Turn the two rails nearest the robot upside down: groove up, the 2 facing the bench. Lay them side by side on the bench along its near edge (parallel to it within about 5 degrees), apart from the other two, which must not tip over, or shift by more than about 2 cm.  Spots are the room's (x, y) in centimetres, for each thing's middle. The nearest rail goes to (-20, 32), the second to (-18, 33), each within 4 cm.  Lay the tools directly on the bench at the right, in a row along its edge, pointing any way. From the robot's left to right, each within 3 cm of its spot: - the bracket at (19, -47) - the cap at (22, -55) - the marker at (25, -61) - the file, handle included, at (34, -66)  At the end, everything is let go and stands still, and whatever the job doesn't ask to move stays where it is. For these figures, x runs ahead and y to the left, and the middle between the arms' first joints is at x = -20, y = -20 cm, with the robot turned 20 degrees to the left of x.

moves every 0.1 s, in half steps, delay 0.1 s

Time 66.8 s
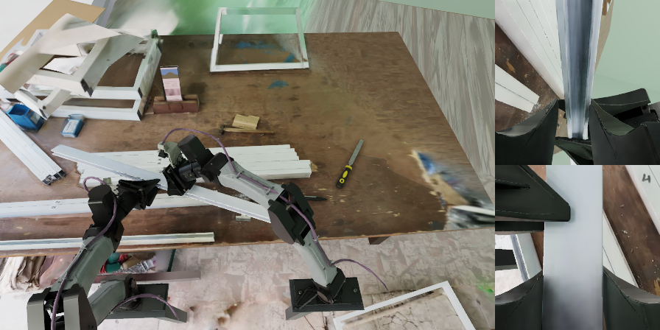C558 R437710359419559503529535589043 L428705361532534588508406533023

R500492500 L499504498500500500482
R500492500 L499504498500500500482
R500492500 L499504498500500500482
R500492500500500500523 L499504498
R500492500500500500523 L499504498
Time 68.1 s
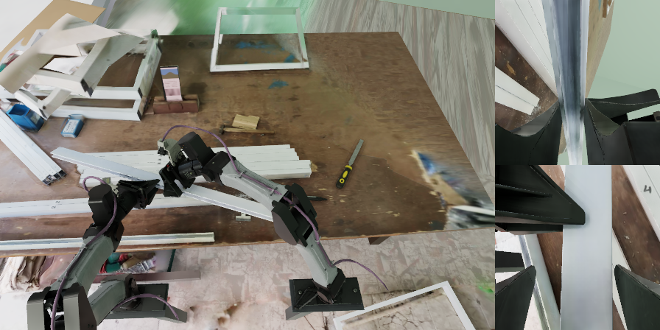C558 R437704358417555504527534590080 L427706362531535589509406534019

R551476514497502492500 L503500497
R565468522495506491500 L478500486488498502490
R568468525495510491500 L454498476476496504490
R572482524485522486485 L422484470468492507490
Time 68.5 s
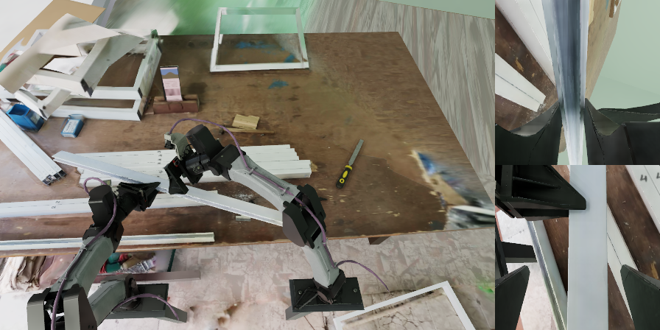C558 R445696358418557503529537588086 L426710359530543585508410543019

R577494520477532482485 L404448478476492510490
R576520518467546477492 L400436479477496514490
R572544520461554473500 L402446474474500515490
R571574516453560467500 L402462472469502515490
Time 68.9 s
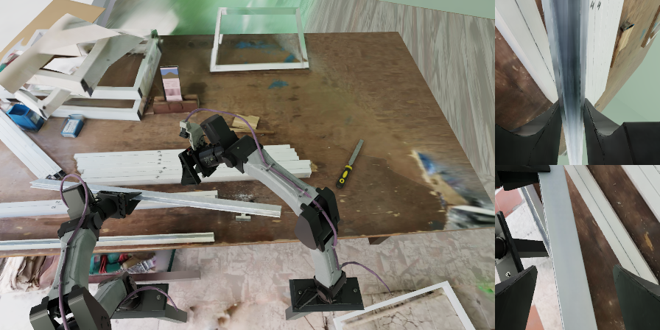C558 R457688358420560508541544580072 L410710351521566572503426567019

R569592517450562464500 L399472469467502515490
R570594518447564463500 L394474468465502516490
R570588518450566464500 L389480466462500519490
R569582517452566466500 L386484463460498518490
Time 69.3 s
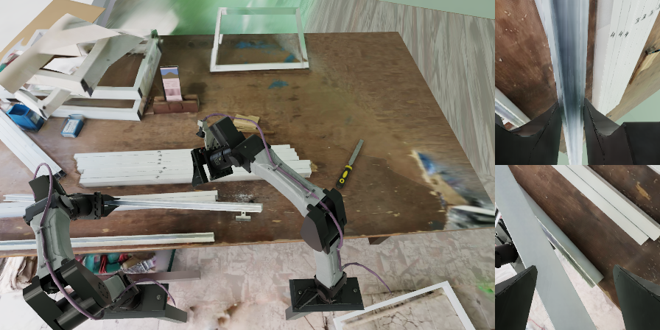C558 R465693357430570512562552558072 L396708344518581555501444583019

R570580514454566465500 L385488459456496519490
R572580513456568464500 L381492456453494518490
R574580513458568464500 L380494452451494517490
R577580514462570464500 L380506446448492516490
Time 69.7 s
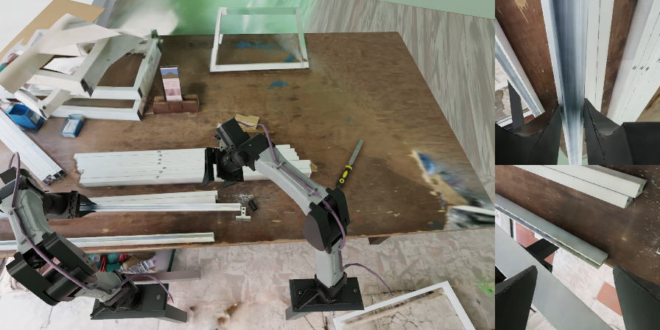C558 R476699356444582513583553520072 L377707337511595530500469595019

R579580513464570464500 L381516443446492516490
R580580511464572462500 L410550453456494515490
R581580508466572461500 L438578462468496511490
R582580510467572460500 L469574470479500505490
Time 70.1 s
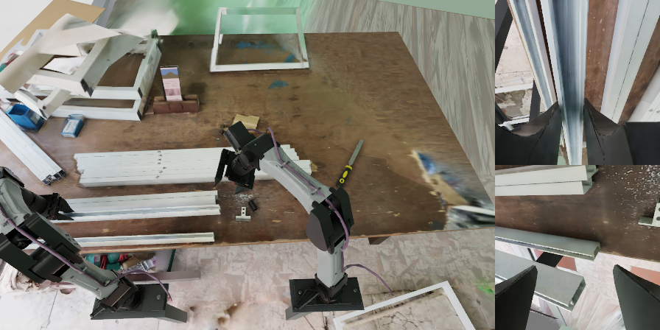C558 R485704355459590512589543483072 L361712332503600509496491600019

R583578508469572460500 L493566468482500498490
R584578510471572459500 L503542472487500494490
R585578507471572459500 L503522478490500497490
R586588504471570459500 L502512480490500497490
